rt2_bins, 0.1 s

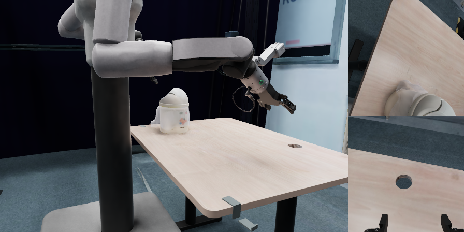R 458 -328 161, 78 20 -59, 24 -97 -1, 70. L 275 281 241, 38 -48 -79, 30 -75 59, 70. Camera -142 -906 290, 38 91 -20, 92 -38 0

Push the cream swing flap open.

0 128 128 128 128 128 128 0 123 116 124 129 138 134 0
